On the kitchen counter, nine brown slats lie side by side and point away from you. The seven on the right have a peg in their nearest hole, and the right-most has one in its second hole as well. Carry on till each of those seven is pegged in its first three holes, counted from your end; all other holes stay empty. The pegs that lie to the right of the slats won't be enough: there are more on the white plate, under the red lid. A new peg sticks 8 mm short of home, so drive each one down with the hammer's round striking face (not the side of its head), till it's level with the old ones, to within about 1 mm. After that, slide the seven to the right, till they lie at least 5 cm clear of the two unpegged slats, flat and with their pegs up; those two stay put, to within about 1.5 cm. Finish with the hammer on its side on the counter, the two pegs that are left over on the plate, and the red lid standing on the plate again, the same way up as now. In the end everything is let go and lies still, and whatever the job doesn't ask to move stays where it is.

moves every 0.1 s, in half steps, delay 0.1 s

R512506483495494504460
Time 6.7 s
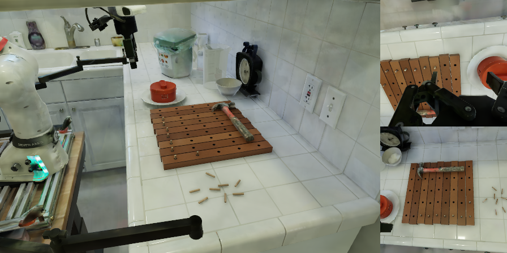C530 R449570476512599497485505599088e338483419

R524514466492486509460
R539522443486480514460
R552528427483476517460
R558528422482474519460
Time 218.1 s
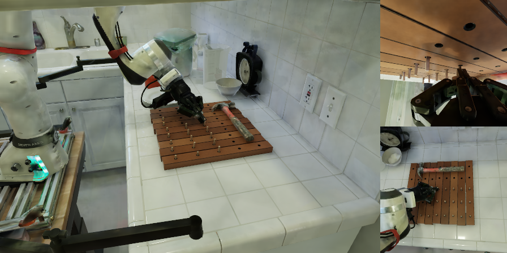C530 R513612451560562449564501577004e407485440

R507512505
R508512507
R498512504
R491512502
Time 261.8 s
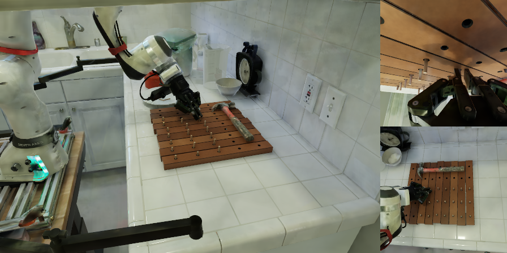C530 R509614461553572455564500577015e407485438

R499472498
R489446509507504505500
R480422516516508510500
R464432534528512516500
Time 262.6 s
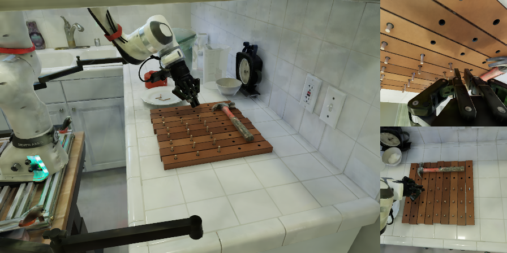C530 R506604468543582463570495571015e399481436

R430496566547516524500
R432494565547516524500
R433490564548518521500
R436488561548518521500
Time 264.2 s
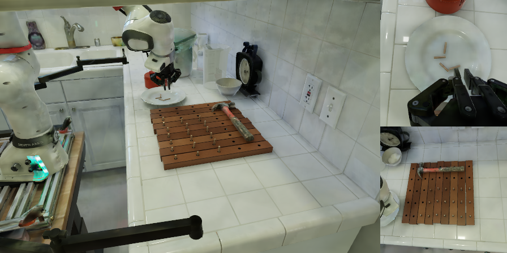C530 R472604512495588547596491526015e390479436

R451518542543520522500
R468518523531516516500
R480532513524514514500
R488536510520512512500
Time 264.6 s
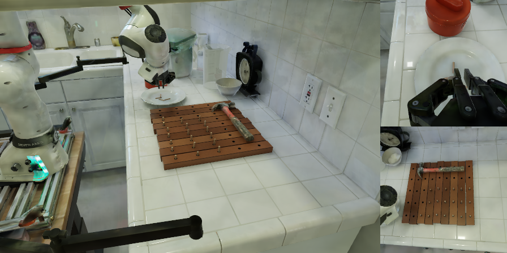C530 R465605518492577564599497517015e391479437

R492530506516510510500
R497530505511508507500
R501526507507506505500
R505520509505504503500
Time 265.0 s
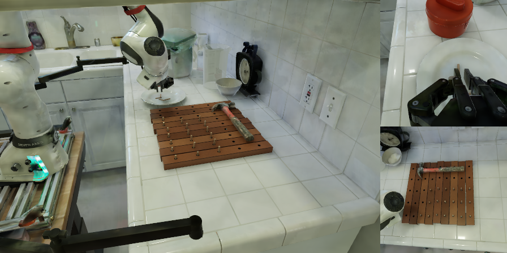C530 R463610520491573568599500514015e395480438

R507518512504504502500
R507516512504506502500
R506516513503506500500
R506518513503506500500
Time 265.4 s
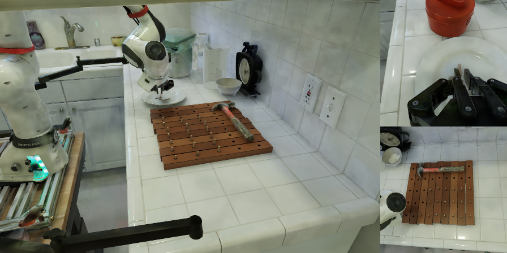C530 R463613521490572569599501514015e398481439

R506518513
R508514509502506499500
R509510505500506497500
R511506501499506498500
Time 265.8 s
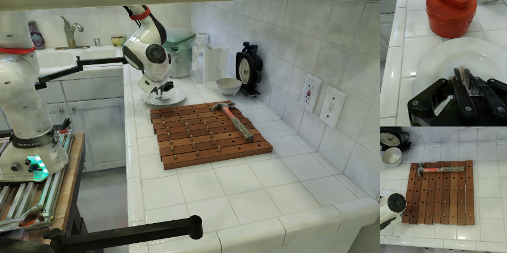C530 R462615523489570570599501515015e400482440

R510506500499508498500
R510504500499508498500
R509506498499508498500
R506506498
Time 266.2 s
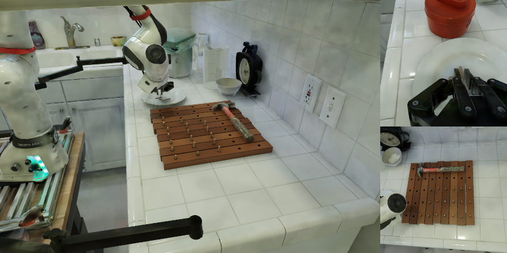C530 R463615523490570570599501513015e400482440

R504504499
R502502499
hold
hold
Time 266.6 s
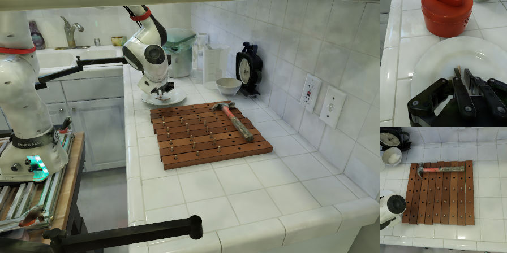C530 R464615523492571570599501511015e401483441

hold
R500504503
R499510506
R499512508
R499514508
R500514510
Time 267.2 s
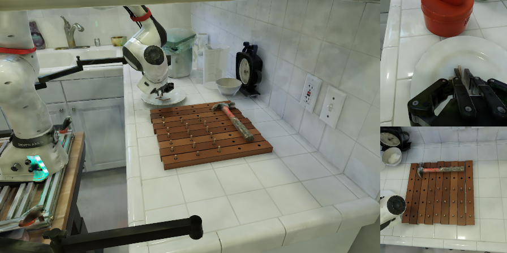C530 R463616523492571570599500511015e401483441

R502512509
R503510507
R505508506
R504504505
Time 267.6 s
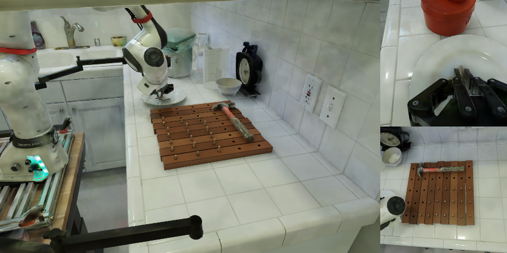C530 R463618524492571570599501511015e402484442

R504502505
R503502503
R503502503
hold
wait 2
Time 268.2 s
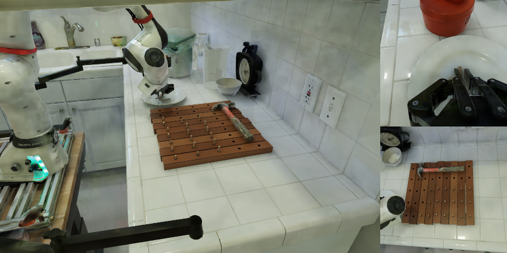C530 R464618525492571570599500511015e403484442

hold
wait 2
R499502498500500500485
R499502498500500500485
R499502498500500500489
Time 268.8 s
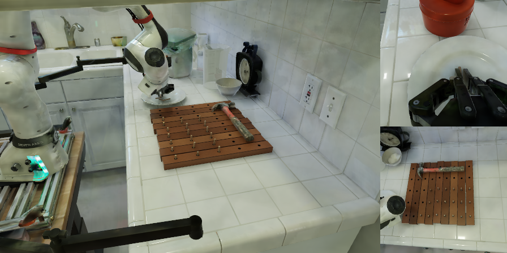C530 R464618525492571570599500511011e403484442

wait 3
R499490498
R499478498
R503450488492494499497
R507422477486488498497
R516398459472484497497
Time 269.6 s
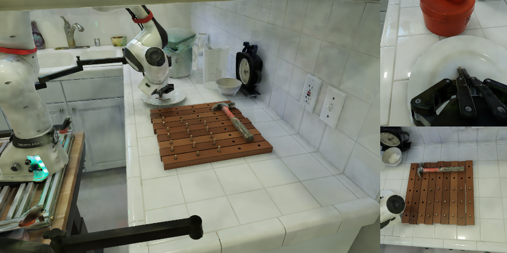C530 R464618525491571570599500512004e403484442

R517382445462484494497
R515402432457486494497
R510428423454490494497
R506456415449494494497
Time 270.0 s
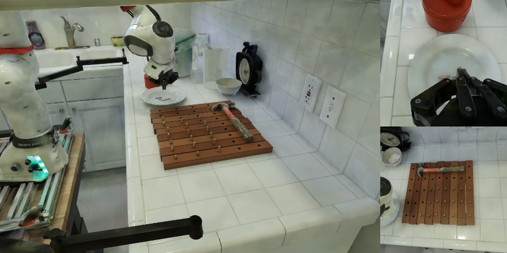C530 R469606519490584554597497523004e394480438

R507474410448496496497
R509480408445498495497
R511480409447500494497
R516476408445502493497
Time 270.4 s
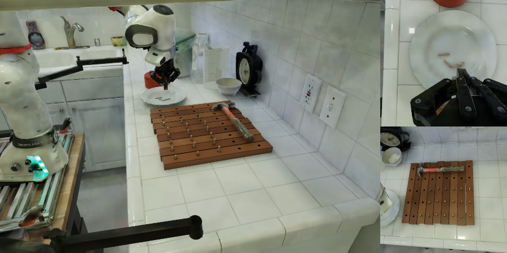C530 R472604509493595531596498528004e390479437

R517476407444504491497
R518474404444506491497
R519474403443506489497
R522474403442506488497
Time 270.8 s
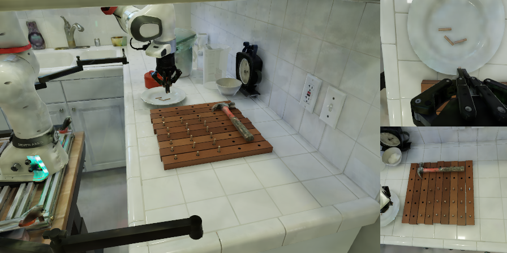C530 R475603499498600506595500530004e390478436

R525476403440508486497
R526478405442508485497
R529482408442508485497
R531484408441508484497
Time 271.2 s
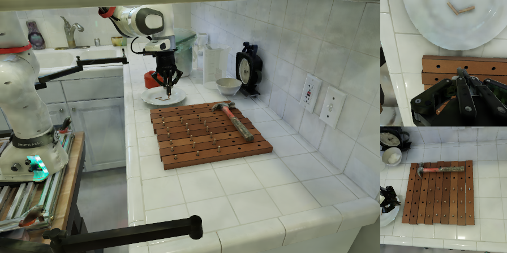C530 R478602487505598480595501530004e390479437

R533484410441510484497
R535482413441510481497
R536482414441510481497
R535490423447508481497
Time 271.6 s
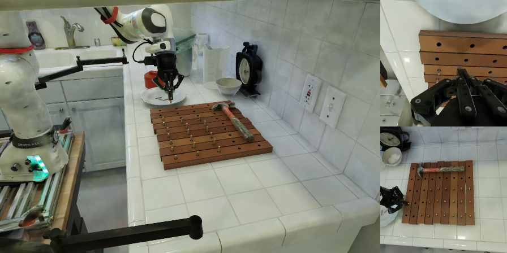C530 R481602476511589455596503529004e395480439

R531498434455508482497
R527498447465508485497
R525500457473508486497
R522496464477506488497
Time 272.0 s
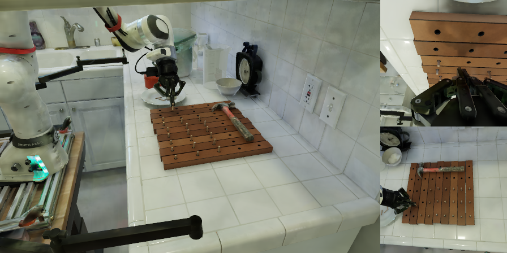C530 R483606470514579440596504528004e401483442

R522494467480506488497
R522490470482506487497
R520486471483506488497
R520486474486506488497
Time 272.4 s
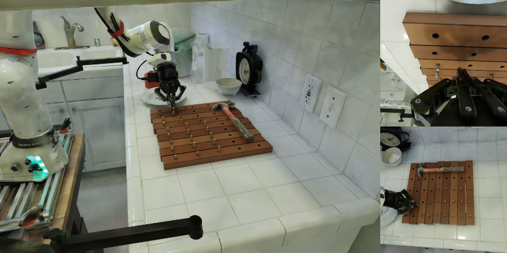C530 R483609468515576437596504527004e404485444

R518488475487504490497
R518486475488504489497
R520482477488504489497
R520476477488504489497
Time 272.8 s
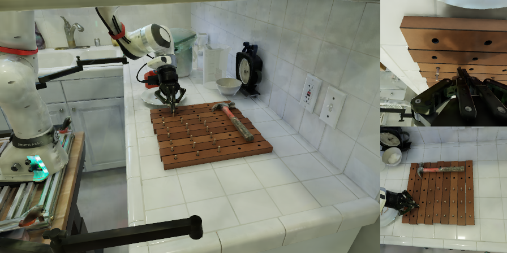C530 R483612468515575435596504527004e406486445

R520474477490504490497
R520472477490504490497
R520472477490504490497
R515476480491504492497
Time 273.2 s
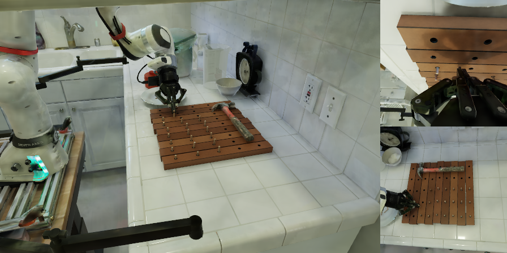C530 R484611467516573434596503526004e407486445

R508482488495502494497
R503490495
R500494497
R499496498
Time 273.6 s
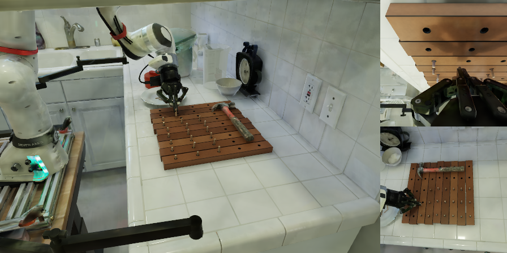C530 R486609465517571432597501525004e407486445

hold
hold
hold
hold
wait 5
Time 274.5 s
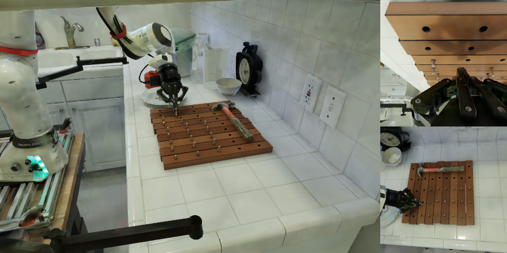C530 R486609465517571432597500525004e407486445

R496502498
R496502498
R503508500
R510512502
R511512504
R515516506
R519518511
R523522512
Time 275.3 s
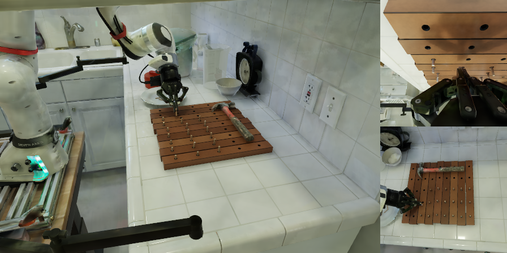C530 R486609464517571431597500525004e407486445

R524524514
R527526517
R525526516
R524524517
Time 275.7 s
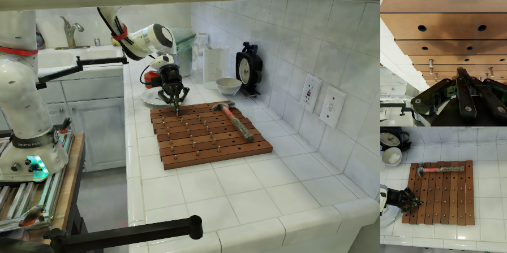C530 R488609464517570431597500525004e408487445

R521522517
R518520516
R517518515
R516516513
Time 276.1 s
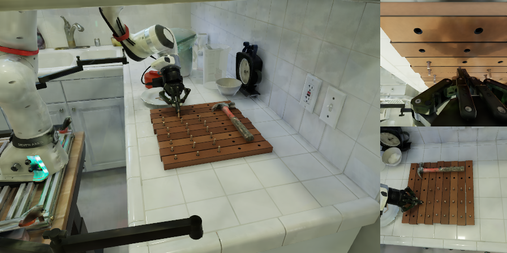C530 R488610465517570431597501525004e409488446

R516516513
R513514510
R509512508
R505508506
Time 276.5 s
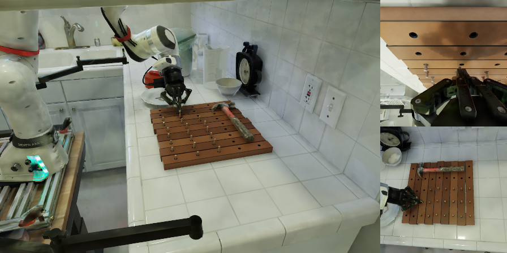C530 R490611466517571431597501525004e410489446

R503504503
hold
hold
hold
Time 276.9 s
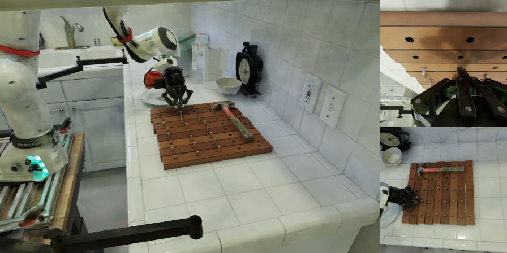C530 R491613467517571432597501525004e412490447

R499496498
R499496498
R499496498
R497496497
R497496497
R496496498
R495500497
R493504495
R491508492
R488512492
R488510492
R489508493
R495504497
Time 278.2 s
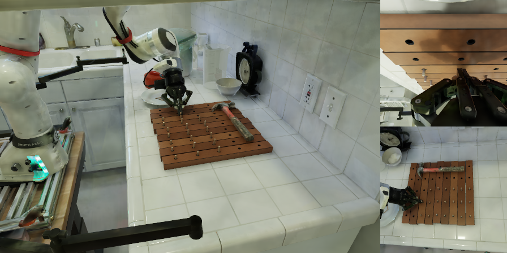C530 R490613466517571432597500525004e412490447

R500504500
R503504503
R501502502
R502502499
R502502499
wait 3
R501502502498502501514
R501500502498502501511
R500500500498502501509
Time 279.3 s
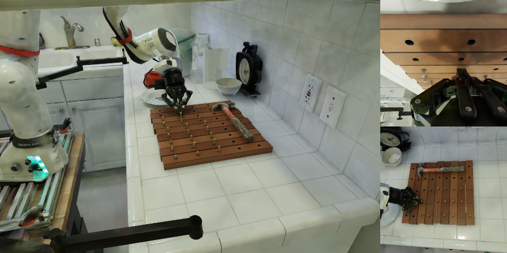C530 R490613466518571432597500525010e412490447

hold
R498488501
R498474501
R497448500
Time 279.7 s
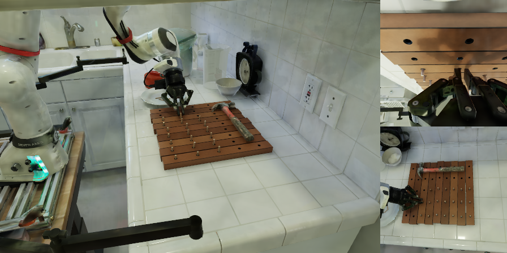C530 R491613466518571432597500525015e411489447

R494424499
R490430498490466536500
R483448498483434568500
R480468498477412590500
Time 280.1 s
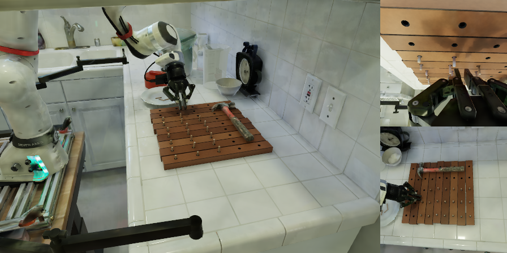C530 R493607467519570431596502528015e410488446

R478484495480432575500
R477492490480426580500
R478494489476416591500
R480494491473404601500
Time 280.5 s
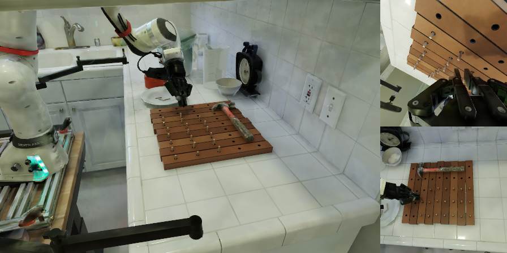C530 R493604468520570431570539560015e408487446

R480494491479426579500
R481494489478422582500
R482494491476412591500
R482494491472404599500
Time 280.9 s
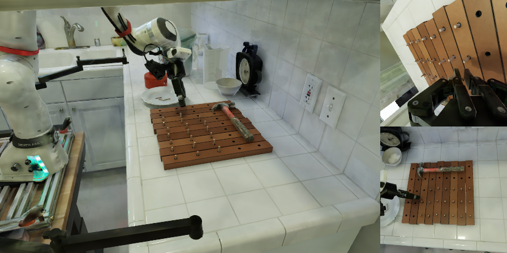C530 R492604468520570431510568572015e408487445

R484494490479426576500
R484494490477422580500
R485494491476412588500
R487494490474402598500
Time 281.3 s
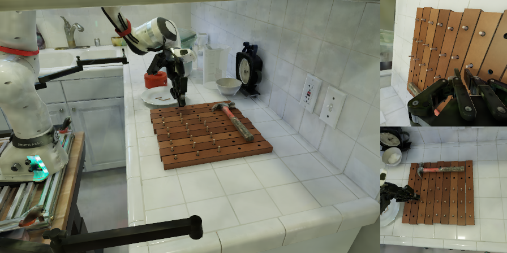C530 R492604468520570432452568556015e409487444

R487494490479424576500
R487496490477420580500
R488496492475412590500
R483496504477422570500
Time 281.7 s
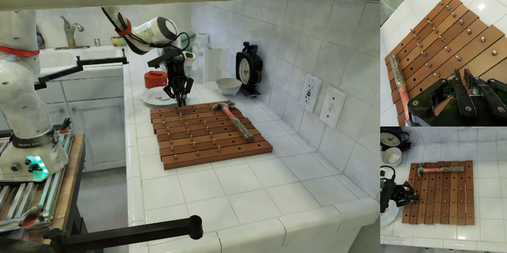C530 R492604468520571432415547524015e409487443

R477498516484440547500
R463490537487450526500
R454484555490450516500
R447482565490448510500
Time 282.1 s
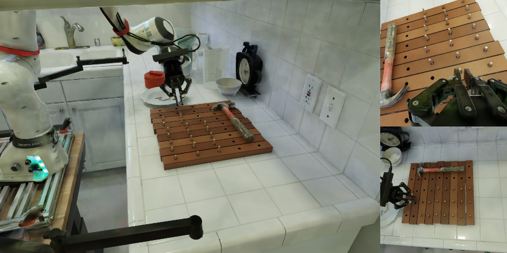C530 R489604471522571433403521490015e409487443

R444480571491446508500
R456482548495458504500
R458484547495458504500
R459486548497456505500
